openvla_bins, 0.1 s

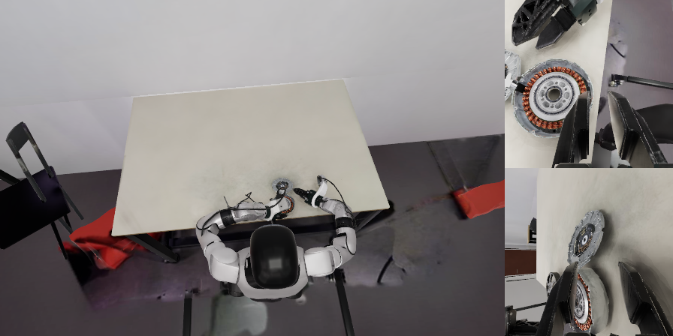R 199 106 1169, -68 -28 68, 56 39 73, 43. L 136 187 1096, 75 15 65, 25 84 -48, 17. Camera 1114, -2 -48 -88

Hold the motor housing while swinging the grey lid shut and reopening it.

128 127 130 123 122 131 134 128 129 130 128 128 128 55
